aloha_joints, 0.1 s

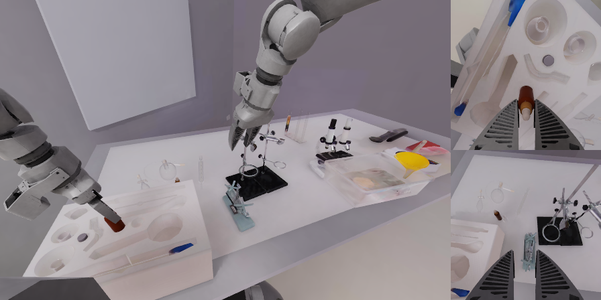R joints 52 -34 -124 -108 162 -40 -42, 279 -21 362, 40 19 -90, 45 -89 1, 44. L joints -69 1 -144 -135 58 20 29, 123 349 215, 22 -19 -96, 60 80 -2, 31. Base. Camera -236 23 636, 87 0 -50, 0 -100 0
[-1.206, 0.010, -2.507, -2.353, 1.006, 0.353, 0.514, 0.26, 0.907, -0.601, -2.163, -1.892, 2.832, -0.695, -0.732, 0.36, 0.000, 0.000, 0.000]

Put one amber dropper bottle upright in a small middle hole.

[-1.189, -0.034, -2.561, -2.331, 0.953, 0.286, 0.526, 0.19, 0.907, -0.601, -2.163, -1.892, 2.832, -0.695, -0.732, 0.37, 0.000, 0.000, 0.000]
